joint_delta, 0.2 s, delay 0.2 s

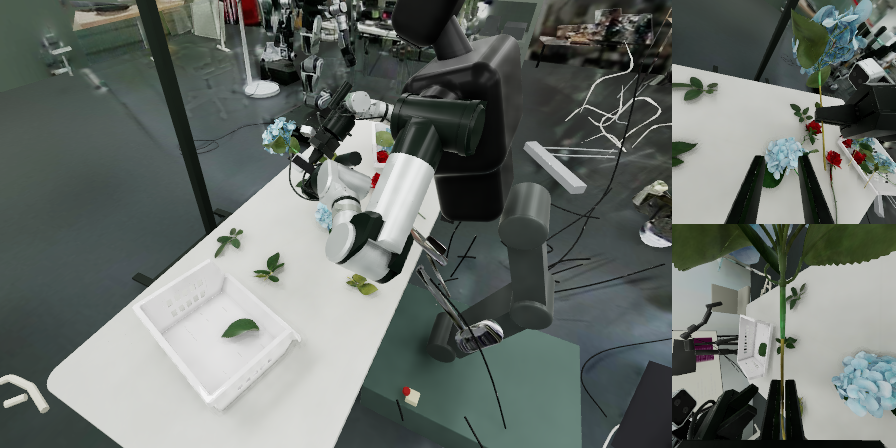R joints -44 -25 18 -101 -56 68 -46, 413 18 280, 28 71 -64, 2 -67 -74, 3. L joints -16 54 -31 -135 10 43 18, 348 111 276, 70 -47 -54, -19 -85 50, 33. Camera -157 845 880, 38 -65 -66, -87 -50 -1

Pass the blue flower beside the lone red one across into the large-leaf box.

R500500500500500500500497 L501489465453466471476499
